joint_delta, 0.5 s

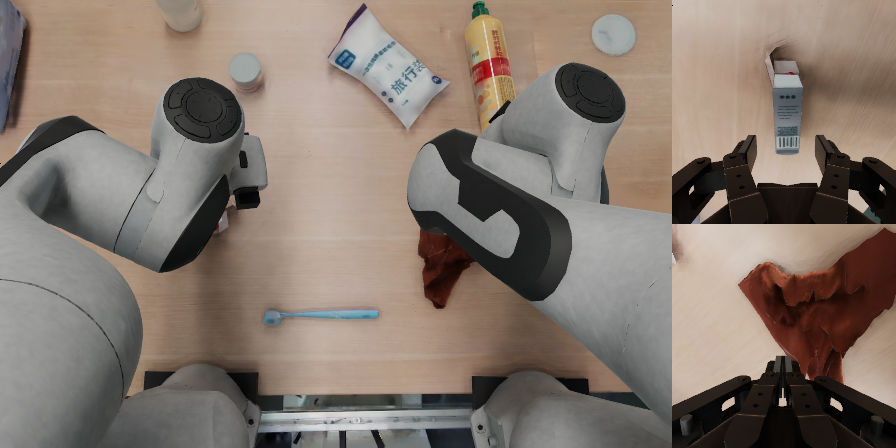R joints -11 -14 33 -165 37 145 -17, 303 -120 109, -11 19 -98, -64 -76 -8, 1. L joints 11 -21 -20 -170 18 142 11, 292 267 123, -7 32 -94, -98 -21 0, 52. Camera 124 38 905, 19 1 -98, 2 -100 -1

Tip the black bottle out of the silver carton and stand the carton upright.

R500501495503509493498499 L515519485501523511471501
